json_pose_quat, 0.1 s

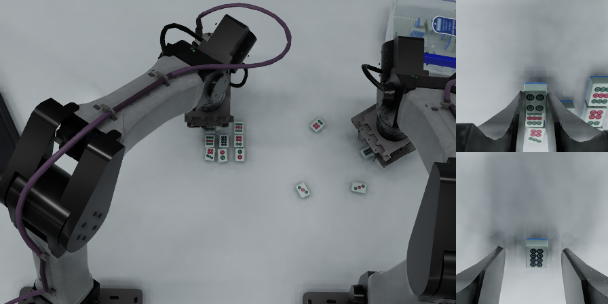R 285 -260 21, 14 -23 -96, -88 -48 -1, 45. L 323 28 25, 27 -1 -96, 0 -100 1, 16. Camera -10 -15 860, 32 1 -95, 2 -100 -1
{"right": {"position": [0.285, -0.260, 0.021], "rotation": [0.064, 0.852, -0.505, 0.121], "gripper": 0.045}, "left": {"position": [0.323, 0.028, 0.025], "rotation": [0.004, 0.991, -0.002, 0.136], "gripper": 0.016}}

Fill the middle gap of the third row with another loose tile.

{"right": {"position": [0.264, -0.259, 0.015], "rotation": [0.079, 0.856, -0.503, 0.089], "gripper": 0.041}, "left": {"position": [0.320, 0.029, 0.017], "rotation": [-0.001, 0.992, -0.003, 0.123], "gripper": 0.009}}
